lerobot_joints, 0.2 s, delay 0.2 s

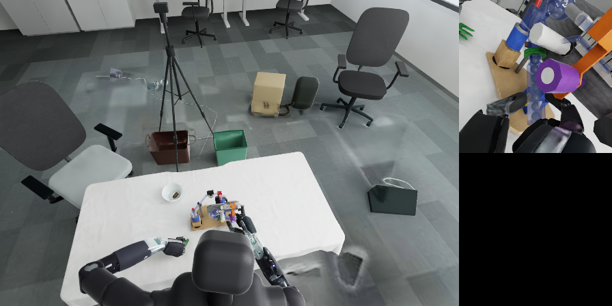R joints -20 -18 22 -89 28 -5 -7, 392 -50 94, 53 82 -22, 75 -34 57, 24, tips 17 18 127, 21 72 146, 6 38 86, -11 34 83, -29 33 81. L joints -43 56 -65 -98 -113 -24 21, 286 195 32, 45 -24 -86, -43 -90 3, 15, tips -34 15 128, -32 64 144, -11 34 84, 6 36 82, 22 39 80. Camera -67 -34 1186, 63 -3 -78, -5 -100 0
{"right_j1.pos": -19.9, "right_j2.pos": -18.3, "right_j3.pos": 22.1, "right_j4.pos": -88.8, "right_j5.pos": 27.9, "right_j6.pos": -5.2, "right_j7.pos": -7.1, "right_grip.pos": 23, "right_thumb_x.pos": 16.7, "right_thumb_y.pos": 18.1, "right_thumb_z.pos": 127.2, "right_index_x.pos": 20.9, "right_index_y.pos": 72.1, "right_index_z.pos": 146.5, "right_middle_x.pos": 5.8, "right_middle_y.pos": 38.4, "right_middle_z.pos": 86.3, "right_ring_x.pos": -11.3, "right_ring_y.pos": 34.3, "right_ring_z.pos": 82.8, "right_little_x.pos": -28.6, "right_little_y.pos": 32.7, "right_little_z.pos": 80.8, "left_j1.pos": -42.6, "left_j2.pos": 56.3, "left_j3.pos": -65.1, "left_j4.pos": -97.7, "left_j5.pos": -113.1, "left_j6.pos": -23.6, "left_j7.pos": 21.4, "left_grip.pos": 15, "left_thumb_x.pos": -34.3, "left_thumb_y.pos": 15.2, "left_thumb_z.pos": 128.3, "left_index_x.pos": -31.9, "left_index_y.pos": 64.2, "left_index_z.pos": 143.7, "left_middle_x.pos": -11.5, "left_middle_y.pos": 34.4, "left_middle_z.pos": 84.4, "left_ring_x.pos": 6.1, "left_ring_y.pos": 36.2, "left_ring_z.pos": 82.3, "left_little_x.pos": 22.0, "left_little_y.pos": 38.5, "left_little_z.pos": 79.6}

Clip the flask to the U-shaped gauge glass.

{"right_j1.pos": -19.9, "right_j2.pos": -18.3, "right_j3.pos": 22.1, "right_j4.pos": -88.8, "right_j5.pos": 27.9, "right_j6.pos": -5.2, "right_j7.pos": -7.1, "right_grip.pos": 0, "right_thumb_x.pos": 16.8, "right_thumb_y.pos": 17.8, "right_thumb_z.pos": 127.2, "right_index_x.pos": 20.9, "right_index_y.pos": 71.5, "right_index_z.pos": 146.4, "right_middle_x.pos": 5.8, "right_middle_y.pos": 38.4, "right_middle_z.pos": 86.3, "right_ring_x.pos": -11.3, "right_ring_y.pos": 34.3, "right_ring_z.pos": 82.8, "right_little_x.pos": -28.6, "right_little_y.pos": 32.7, "right_little_z.pos": 80.8, "left_j1.pos": -40.8, "left_j2.pos": 54.4, "left_j3.pos": -58.4, "left_j4.pos": -101.6, "left_j5.pos": -102.2, "left_j6.pos": -20.7, "left_j7.pos": 19.1, "left_grip.pos": 0, "left_thumb_x.pos": -34.3, "left_thumb_y.pos": 15.0, "left_thumb_z.pos": 128.3, "left_index_x.pos": -31.9, "left_index_y.pos": 64.2, "left_index_z.pos": 143.7, "left_middle_x.pos": -11.5, "left_middle_y.pos": 34.4, "left_middle_z.pos": 84.4, "left_ring_x.pos": 6.1, "left_ring_y.pos": 36.2, "left_ring_z.pos": 82.3, "left_little_x.pos": 22.0, "left_little_y.pos": 38.5, "left_little_z.pos": 79.6}
